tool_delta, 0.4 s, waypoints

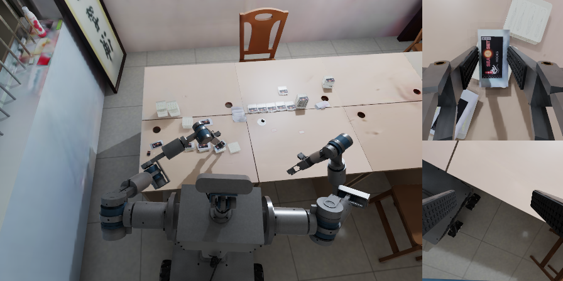R 467 1193 508, -3 97 22, 84 -9 53, 93. L 79 1350 731, 36 91 21, 59 -5 -80, 40. Camera 1388, 1 87 49, 100 -2 0

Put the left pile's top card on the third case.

R503500499500500500500 L500500500501501500517
